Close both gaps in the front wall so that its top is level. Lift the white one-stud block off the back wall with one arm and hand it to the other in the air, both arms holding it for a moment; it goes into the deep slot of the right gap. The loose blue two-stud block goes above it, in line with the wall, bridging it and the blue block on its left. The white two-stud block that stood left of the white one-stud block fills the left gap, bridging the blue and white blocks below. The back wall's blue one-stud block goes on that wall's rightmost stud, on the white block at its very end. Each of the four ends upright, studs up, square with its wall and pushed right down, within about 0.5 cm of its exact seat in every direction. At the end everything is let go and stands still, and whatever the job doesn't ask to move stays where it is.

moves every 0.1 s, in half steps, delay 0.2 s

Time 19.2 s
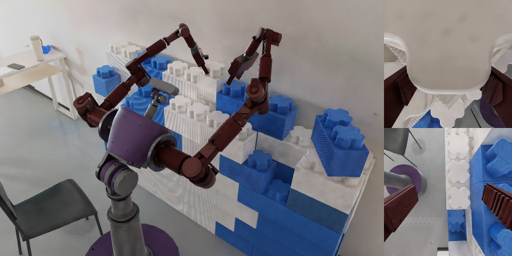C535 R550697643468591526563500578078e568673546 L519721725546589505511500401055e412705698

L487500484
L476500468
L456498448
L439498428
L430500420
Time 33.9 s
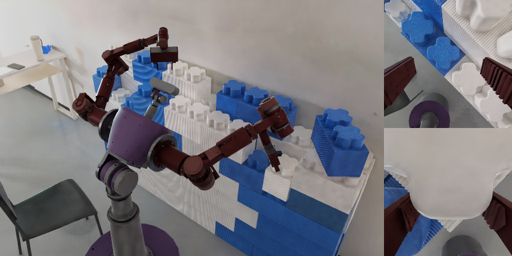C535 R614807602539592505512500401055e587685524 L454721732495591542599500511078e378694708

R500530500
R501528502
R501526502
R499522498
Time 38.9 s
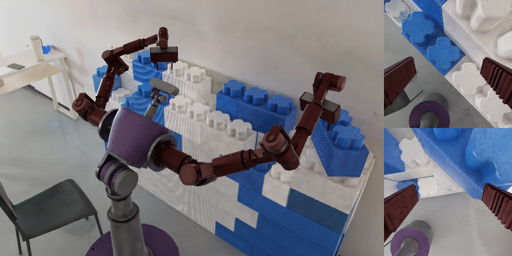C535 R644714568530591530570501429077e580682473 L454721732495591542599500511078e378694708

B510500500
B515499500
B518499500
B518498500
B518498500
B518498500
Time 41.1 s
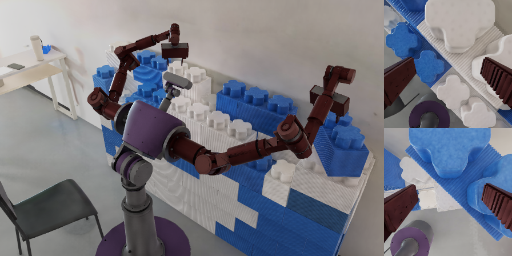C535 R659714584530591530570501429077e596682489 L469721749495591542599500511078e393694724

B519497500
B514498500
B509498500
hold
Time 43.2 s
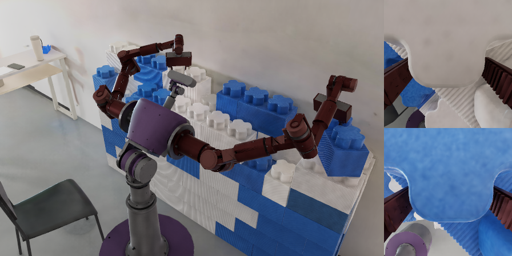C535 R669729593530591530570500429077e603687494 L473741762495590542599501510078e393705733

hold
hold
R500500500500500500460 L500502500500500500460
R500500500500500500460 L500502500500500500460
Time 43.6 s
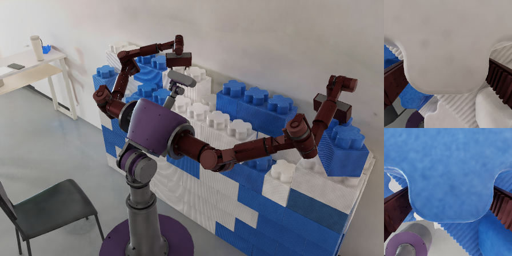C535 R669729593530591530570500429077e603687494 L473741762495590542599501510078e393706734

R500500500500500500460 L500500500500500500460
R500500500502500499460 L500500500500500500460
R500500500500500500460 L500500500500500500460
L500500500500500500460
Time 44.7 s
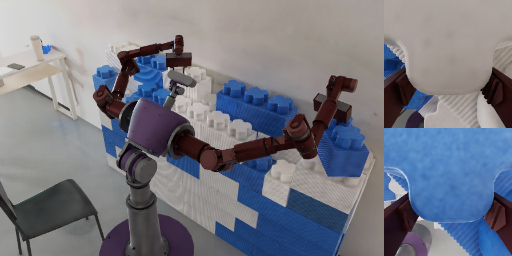C535 R669729593530591530570500429055e603687494 L473741762495590542599501510055e393705733

R498468501 L503434497
R498484501 L503434497
R500496500 L502438496
L502456496
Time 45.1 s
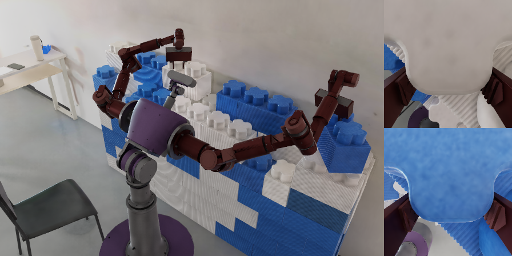C535 R669723592530591529570500428055e603684496 L473730761494591542599501510055e396700731

L503470497
L500486500
hold
hold
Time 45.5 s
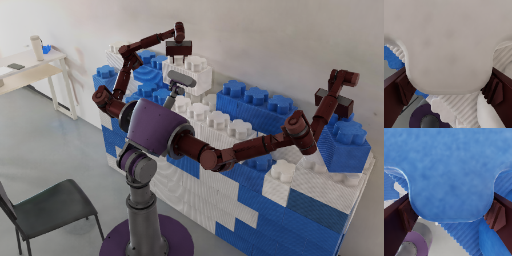C535 R669722592530591529570500428055e602684496 L474722761495590542599501510055e398695729

hold
R484500490500490500490 L489498486
R468500477500482500490 L476500470
R445500454500468500490 L456498446
R424500438500456500490 L441498427
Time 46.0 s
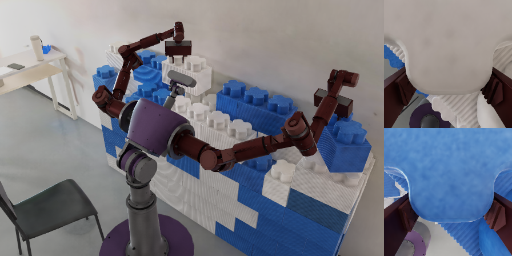C535 R666722591529591531574500432055e602686493 L472722759495590542599501510055e396695729

R411498428501450502490 L432496419
R403498424501444502490 L428498414e439482495
R400498447501448502490 L433498418e440474489
R401498470501454502490 L436494424
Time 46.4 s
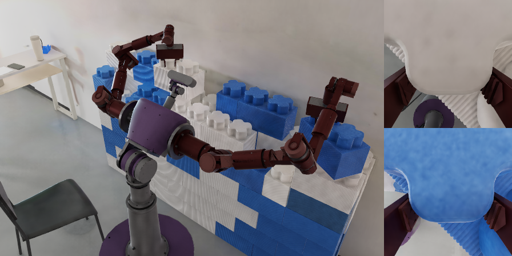C535 R649722578516591538593499462055e600695479 L459721742494591542599501511055e387695730

R403500514501464502490 L440498451
R405500551501472502490 L444498479
R406500574500476500490 L437500518e427502493
R410500586500480500490 L427500549e408512492
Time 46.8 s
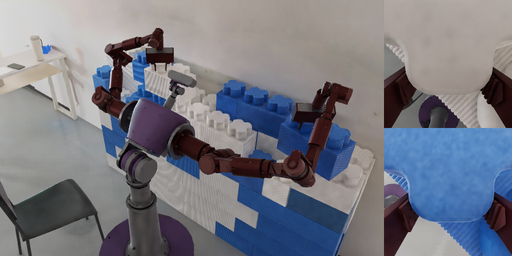C535 R628722575502591542600501493055e598702473 L446721729495590542600501510055e376693729

R411500591500482500490 L417498566
R413502592499484498490 L413502571
R424502588499488498490 L412502572
R437502585 L415502572
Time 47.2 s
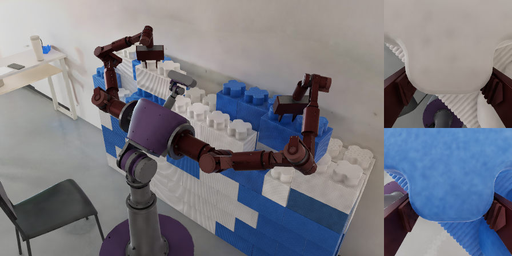C535 R608721593496590543600501508055e600693481 L430721740495590542600501509055e360697728

R456514567 L414502572e425536481
R469524551 L413502571e428534479
R487540531 L412500572
R501552514 L412502572
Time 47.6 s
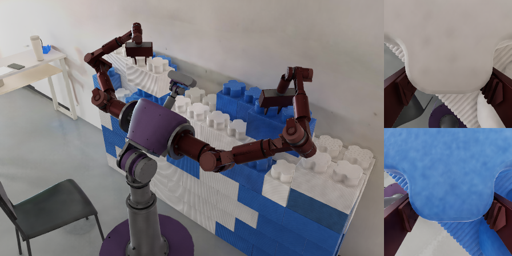C535 R596723610495591542599500512055e601684492 L412721755494590542600502509055e344706726

R506556508 L413504571
R505554506 L414502572
R504542505e513520500 L414502572
R503532503e511518501 L414502572
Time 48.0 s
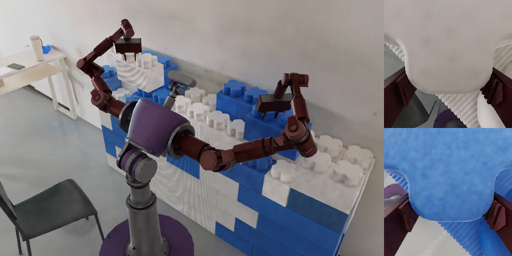C535 R596734614495591542599500512055e602686494 L392721771494590542600502509055e333714722

R501518502 L413502571
R500504500 L415502569
L420502567
L425502563
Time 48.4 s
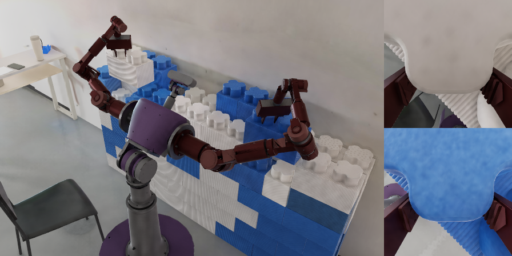C535 R596740614495591541599500512055e604688494 L374722787494591542600502510055e328719720

L444512548
L459522536
L482538522
L499552511
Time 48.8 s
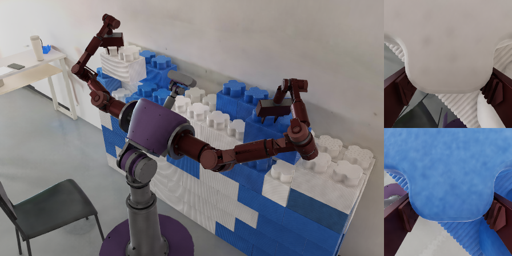C535 R596740614495591541599500512055e604688494 L360723799495591542599501510055e326721718

L503556507
L503554507
L504544505
L503534503
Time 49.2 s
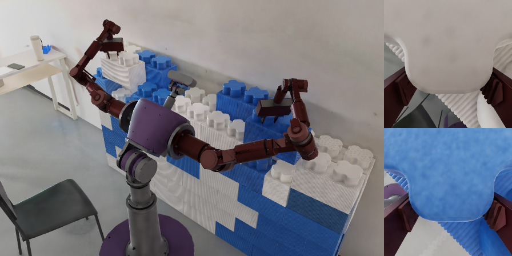C535 R596740614495591541599500512055e604688494 L359734802495591542599501510055e323725717

L501516502
L500504500
hold
hold
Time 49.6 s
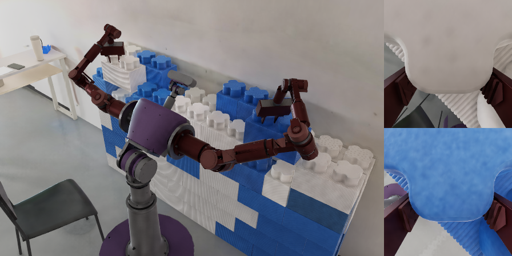C535 R596740614495591541599500512055e604688494 L360739802494591542599501510055e321728715

R503502500 L501502502
R503502500500500503490 L501504502
R503502500 L498504501502500499490
R504502499 L500504500
R504502499 L500506500
L501504502
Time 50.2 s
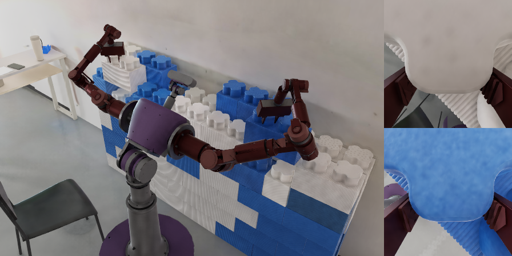C535 R597740614494591541599501512055e604689494 L360740802495590542599501510055e321728715

R500504500 L500502500
R500504500 L500504500
R500504500 L501506502
R500506500 L501506502
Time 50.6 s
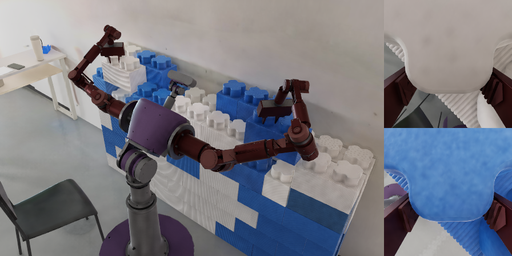C535 R597740614494591542599501512055e604689494 L360741802495590542599501510055e320729715

R500506500 L500504500
R500504500 L500504500
R500504500 L500506500
R500504500 L500506500
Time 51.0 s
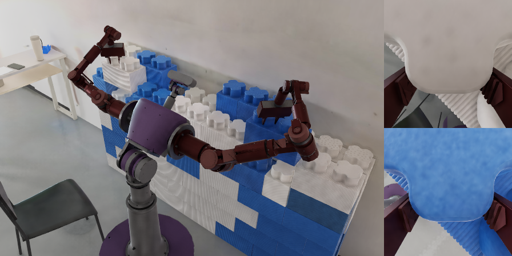C535 R597741614494591542599502512055e605689494 L360742803495590543599500510055e320729714

R500504500 L500506500
R500506500 L500504500
R500506500 L500504500
R500504500 L500506500
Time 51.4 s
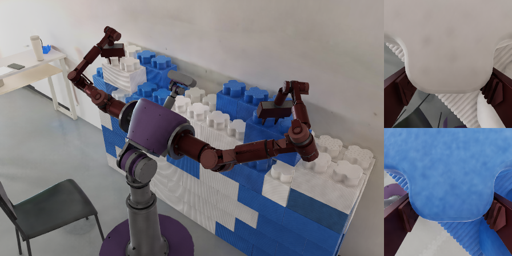C535 R597742614494591542599502512055e605690493 L360743802495590542599501510055e319730714

R500504500 L500506500
R500504500 L501504502
R500504500 L501504502
R500504500 L500506500
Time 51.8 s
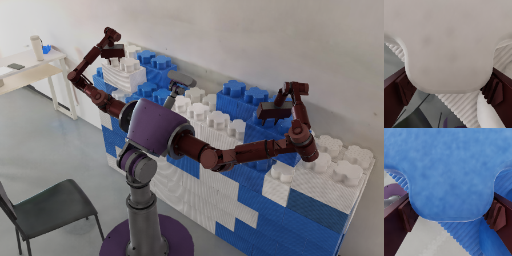C535 R597743614494591542599502512055e605690493 L360744802495590542599501510055e319730714

L500504500
hold
hold
hold
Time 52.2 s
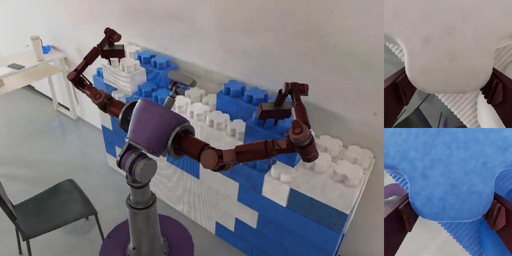C535 R597744614494591542599502512055e605690493 L360745803495590542599501510055e319731713

hold
R503518500 L500518500
R503536500 L500536500
R500554500 L498554501
R500566500 L500564503
R500566500 L500568500
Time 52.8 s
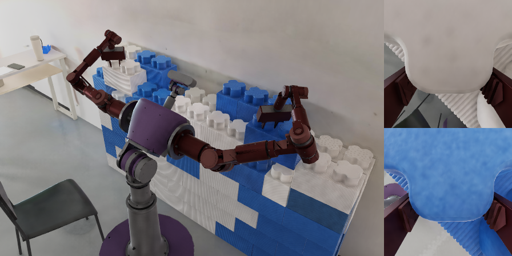C535 R597749615494591542599501512055e605692493 L360750803495590543599500510055e317733712

R500564500 L500566500
R500552500 L500550500
R500538500 L499538498
R500530500 L500532500
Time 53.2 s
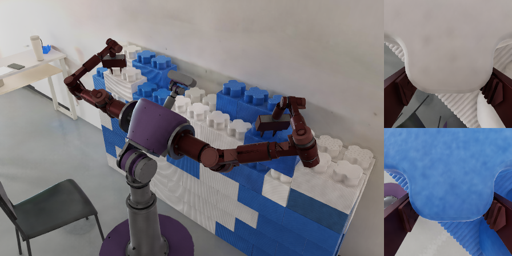C535 R597763615494591542599501512055e607695492 L360763803495590543599500510055e314737708

R500528500 L500530500
R500528500 L500528500
R502528499 L498528501
R500528500 L500528500
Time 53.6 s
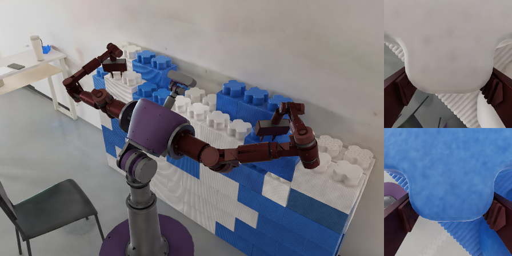C535 R597770615494591542599501512055e608697492 L360770803495590543599500510055e312738706

R500528500 L500528500
R500526500 L500526500
R500524500 L500524500
R500520500 L500520500
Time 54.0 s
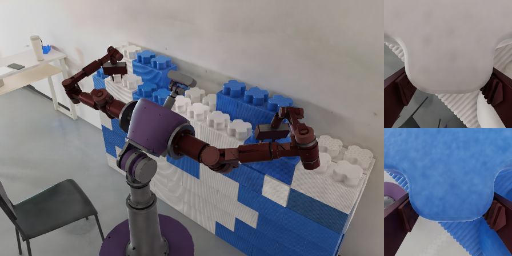C535 R598776615494591542599501512055e608698493 L360776803495590543599500510055e311739705

R500516500 L500514500
R500508500 L500508500
hold
hold
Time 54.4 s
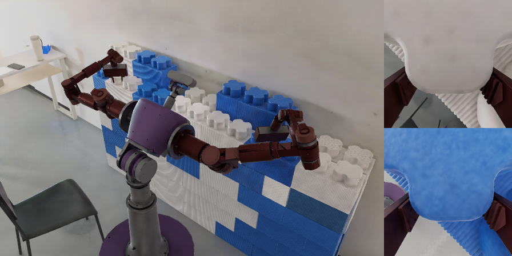C535 R598779616494591542599501512055e609698493 L360780803495590543599500510055e310740704

hold
R499500498498500501523 L500500500498500501524
R499500498498500501523 L500500500498500501524
R500502497500502500514 L500500500500500500515
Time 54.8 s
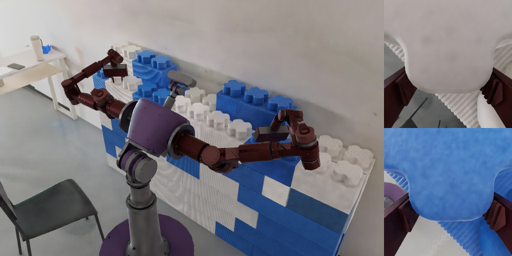C535 R598779616494590542599501512059e609698493 L360780803495590543599500510059e310740704

hold
hold
hold
R501484492 L502484493
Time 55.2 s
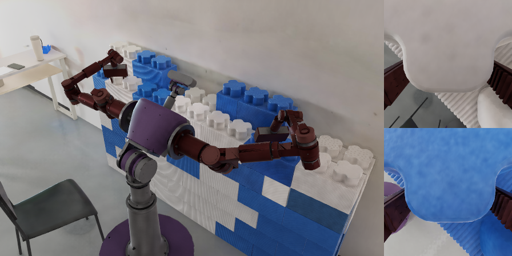C535 R598780615494591542599502512077e609698493 L360780803495590543599501510078e310740704

R503466485 L501470486
R504448476 L501452479
R505434471 L503440472
R499428480 L506434472
R496428488 L506434472
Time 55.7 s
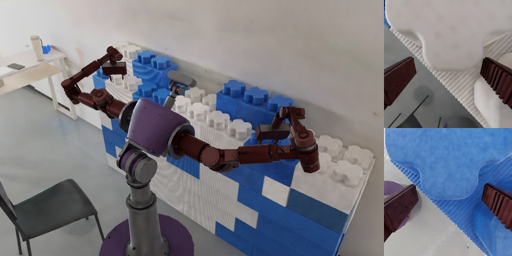C535 R598772611494591541599502512077e607698490 L360773799495591542599501511078e310739704

R480430516 L505430468
R465432546503500500500 L505424465
R452428562 L504432471
R449422570 L504442476
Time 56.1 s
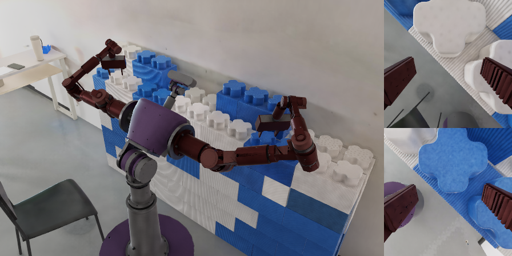C535 R595757611494591542599502511077e605695489 L361758793495591542599501511078e312738706

R447422571503500497500 L502462483
R446422573 L501474489
R447422574503498500500 L501486494
R447422574
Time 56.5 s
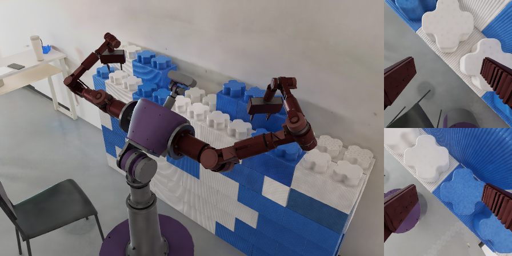C535 R585740626494590544599501511077e603682504 L362747788495590542599501510078e314736709

R448432581
R450440590502500499500
R456460601
R460478610
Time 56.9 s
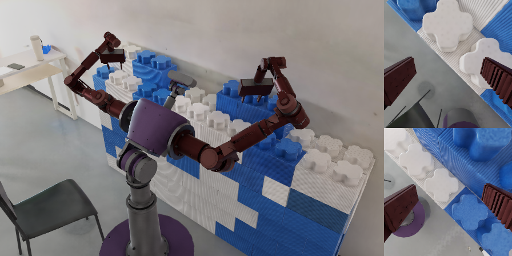C535 R574723644494589545599501511077e598671522 L362746788495590543599501510078e315736709

R468498606
R474510601
R481512585
R486514568
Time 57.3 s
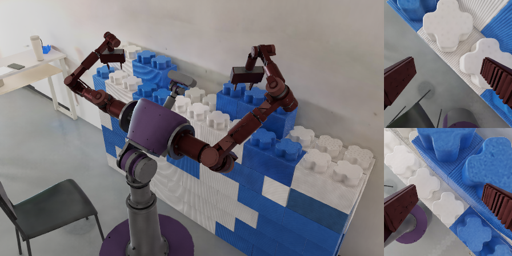C535 R566719666494589545599501511077e592667544 L362746788495590542599501510078e315736709

R492510548
R494506531
R496502514
hold
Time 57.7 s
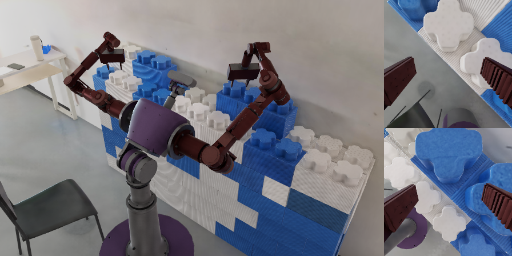C535 R563721679493589545599501511077e588668557 L362746787495590542599501510078e314736709

hold
hold
R502514509503502500500
R500530516
R498544523
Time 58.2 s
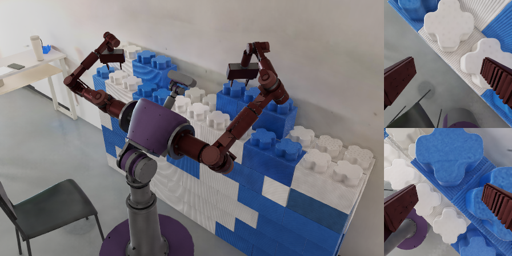C535 R563722681493589546599501512077e588668559 L362746787495590542599501510078e314736709

R497554528502500499500
R496546524
R498534517
R499528514
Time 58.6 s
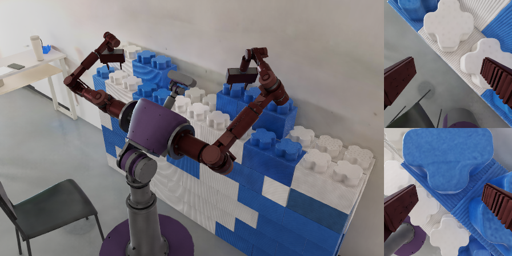C535 R563731686494588547599501511077e589671562 L362746787495590542599501510078e314736709

R499526511
R499524511
R500524513
R499522511
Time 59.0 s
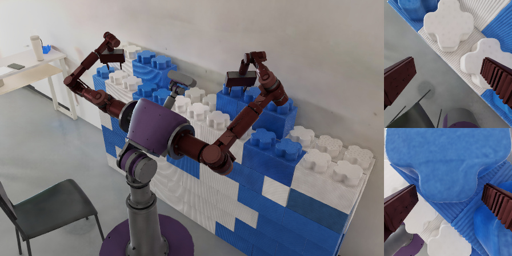C535 R562737689494588547599501511077e589673565 L362746787495590542599501510078e314736709

R498520510
R499510506
hold
hold
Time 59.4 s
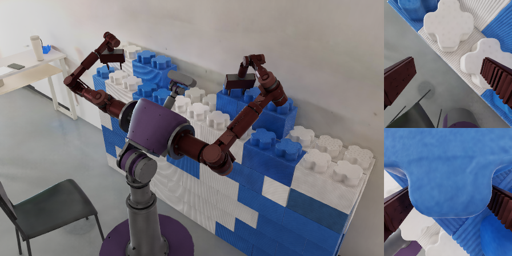C535 R562742691494588547599501511077e589675567 L362746787495590542599501510078e314736709

hold
R500500500500500500460
R500500500500500500460
R500500500500500500460
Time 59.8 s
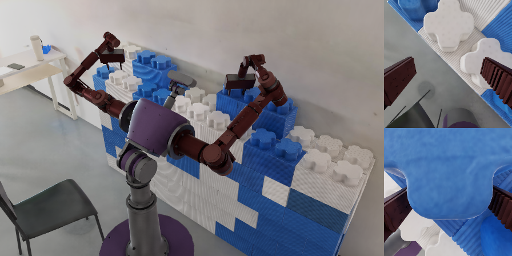C535 R562742691494588547599501511066e589675567 L362746787495590542599501510078e314736709

R500500500500500500460
R500500500500500500460
hold
hold
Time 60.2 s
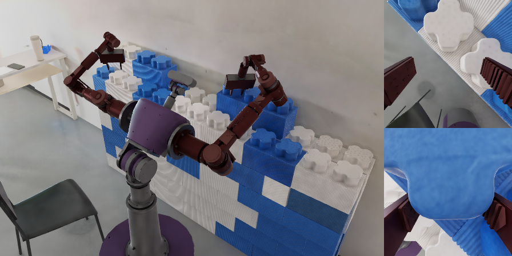C535 R562742691494588547599501511055e589675567 L362746787495590542599501510078e314736709

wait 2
R500484500
R497468500
R496448501
R494432502
R494434502
R494440502
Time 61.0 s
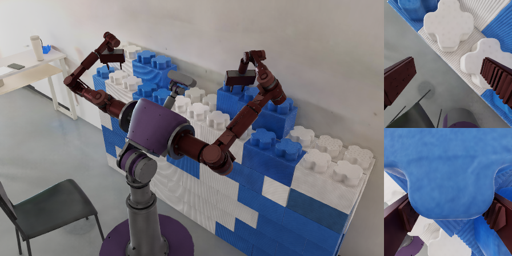C535 R562734691494588546599501511055e587673568 L362746787495590542599501510078e314736709

R494458502
R496472501
R498486501
R498496501
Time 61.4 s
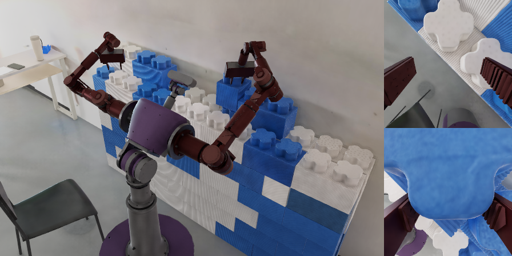C535 R561723692494588547599501511055e584670568 L362746787495590542599501510078e314736709

hold
hold
R487500484
R476500470
R457498444
